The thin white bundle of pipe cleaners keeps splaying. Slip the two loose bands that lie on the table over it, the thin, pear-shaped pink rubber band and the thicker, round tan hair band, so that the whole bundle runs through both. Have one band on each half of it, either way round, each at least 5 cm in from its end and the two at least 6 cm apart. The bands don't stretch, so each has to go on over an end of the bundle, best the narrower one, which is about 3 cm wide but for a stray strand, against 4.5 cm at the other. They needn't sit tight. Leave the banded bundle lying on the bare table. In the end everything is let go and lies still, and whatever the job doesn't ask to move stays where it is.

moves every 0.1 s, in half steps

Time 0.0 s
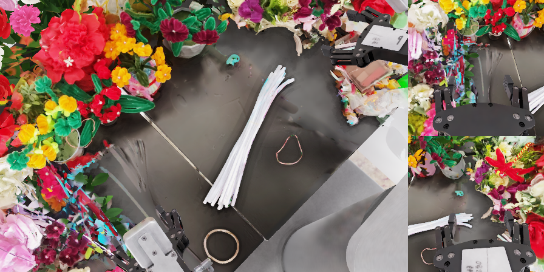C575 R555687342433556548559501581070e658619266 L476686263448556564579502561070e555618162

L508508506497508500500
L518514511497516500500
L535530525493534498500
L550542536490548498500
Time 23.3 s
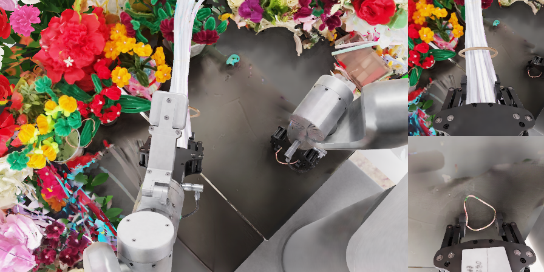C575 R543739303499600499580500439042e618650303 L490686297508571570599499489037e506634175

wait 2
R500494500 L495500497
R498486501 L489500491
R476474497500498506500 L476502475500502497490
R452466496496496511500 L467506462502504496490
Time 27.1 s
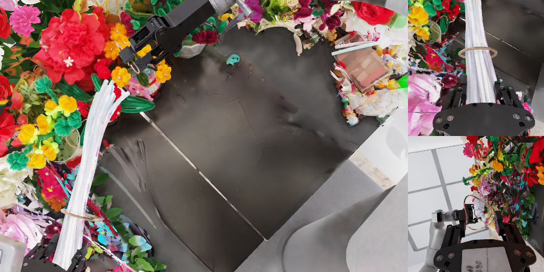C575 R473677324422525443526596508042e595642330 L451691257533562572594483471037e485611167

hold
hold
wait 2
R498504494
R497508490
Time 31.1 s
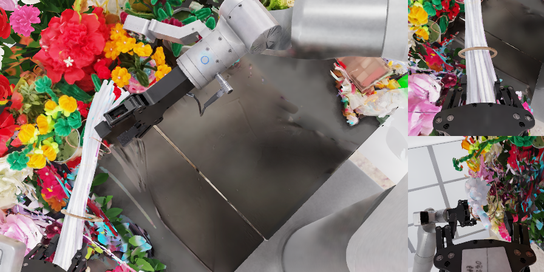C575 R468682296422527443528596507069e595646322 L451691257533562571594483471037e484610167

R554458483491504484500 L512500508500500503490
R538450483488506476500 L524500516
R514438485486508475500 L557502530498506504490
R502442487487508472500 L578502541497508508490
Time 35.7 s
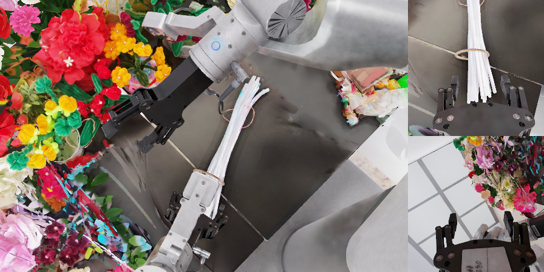C575 R474668291428540443552585494069e599649314 L499721277528573562591499459062e498628172

L490418467503490500500
L493426467500492500500
L494434468500492500500
L497452481
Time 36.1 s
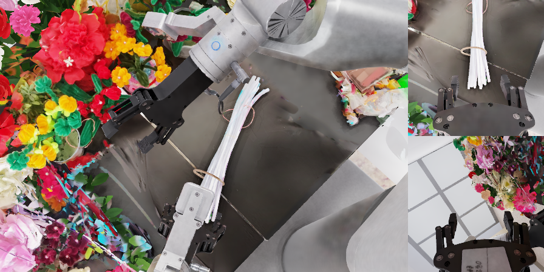C575 R474668291428540443552585494069e599649314 L498707271524573564594500465062e496617163

L498470486500496500500
L500484494
L502494499
hold
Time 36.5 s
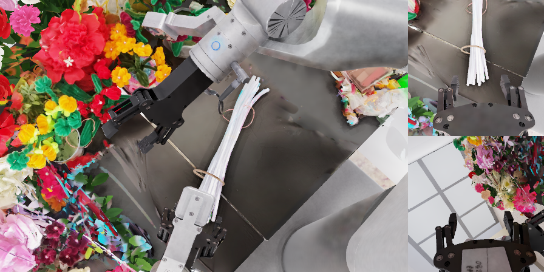C575 R474668291428540443552585494069e599649314 L498705270523573564594500466062e495613161

hold
hold
hold
hold
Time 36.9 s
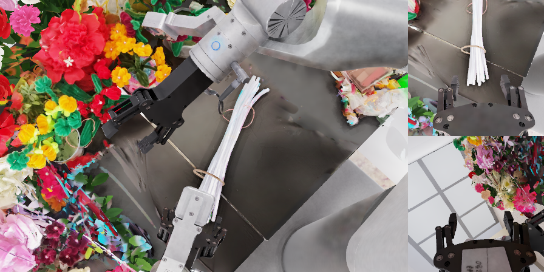C575 R474668291428540443552585494069e599649314 L498705270523573564594500466062e495613161

hold
hold
hold
hold
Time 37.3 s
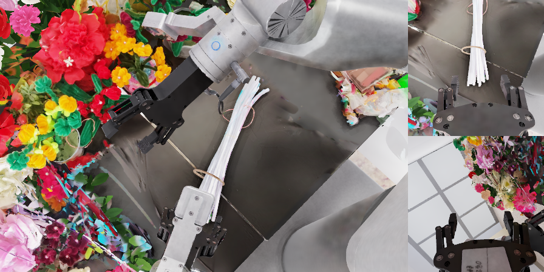C575 R474668291428540443552585494069e599649314 L498705270523573565594500466062e495613161

hold
hold
hold
hold
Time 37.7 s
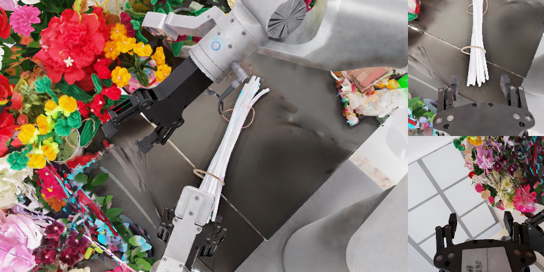C575 R474668291428540443552585494069e599649314 L498705270523573565594500466062e495613161

done
